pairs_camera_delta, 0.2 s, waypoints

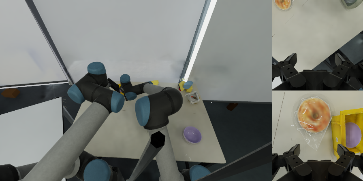R -101 51 1176, -6 49 87, -26 -85 46, 84. L -177 99 761, 0 69 72, 71 51 -48, 85. Camera 979, 0 -68 -73

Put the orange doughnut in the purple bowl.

R: position x=+2 y=+13 z=+8 rotation rx=-6.5 ry=+4.6 rz=+2.9 grip=-33
